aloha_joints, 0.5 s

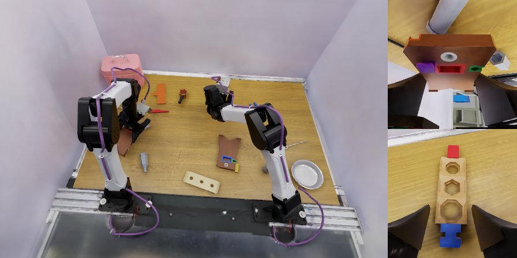R joints 34 135 91 12 45 21, 544 -74 39, 89 -25 -38, -26 -96 3, 75. L joints 1 110 82 -72 -6 26, 276 347 67, -19 10 -98, -43 -90 -1, 82. Camera -171 36 843, 54 2 -84, 6 -100 2
[0.025, 1.918, 1.423, -1.260, -0.097, 0.462, 0.94, 0.586, 2.351, 1.591, 0.213, 0.786, 0.374, 0.87]

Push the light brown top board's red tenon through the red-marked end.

[0.077, 1.927, 1.419, -1.246, -0.074, 0.424, 0.47, 0.583, 2.356, 1.616, 0.231, 0.818, 0.381, 0.86]
